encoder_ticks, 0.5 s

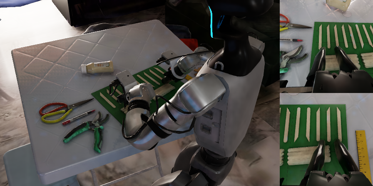R joints -12 -30 8 -19 89 54 -72, 287 -172 14, 56 -13 -82, -26 -97 -2, 21. L joints -36 31 -44 -10 -77 39 53, 331 43 38, 71 -18 -68, -25 -97 -1, 21. Camera -216 632 746, 48 -60 -65, -78 -62 0
1910,1702,2142,1829,3056,2663,1225,21,1637,2402,1545,1930,1168,2493,2647,21

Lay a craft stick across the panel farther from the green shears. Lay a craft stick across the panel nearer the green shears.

1860,1837,2258,1787,2931,2601,1128,22,1637,2402,1545,1930,1168,2493,2647,22
